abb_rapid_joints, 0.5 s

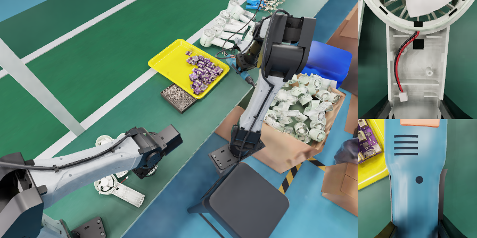R joints -43 106 72 -46 -11 -36, 291 -539 48, 25 3 -97, -10 -99 -6, 31. L joints -78 104 69 -56 -18 -99, 112 13 49, 30 8 -95, 35 -94 3, 40. Camera -125 6 698, 44 -24 -87, -48 -88 -1
T_ROB_R: MoveAbsJ [-43.0,106.2,72.0,-46.5,-11.0,-36.1], vmax, fine, tool0;
T_ROB_R: g_MoveTo 30.5;
T_ROB_L: MoveAbsJ [-78.3,103.6,68.7,-56.0,-17.6,-99.3], vmax, fine, tool0;
T_ROB_L: g_MoveTo 39.7;

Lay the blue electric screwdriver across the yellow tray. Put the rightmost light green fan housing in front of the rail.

T_ROB_R: MoveAbsJ [-22.3,107.9,91.1,-51.9,-1.8,8.0], vmax, fine, tool0;
T_ROB_R: g_MoveTo 0.0;
T_ROB_L: MoveAbsJ [-67.1,116.9,95.3,-60.8,-17.6,-86.9], vmax, fine, tool0;
T_ROB_L: g_MoveTo 0.0;
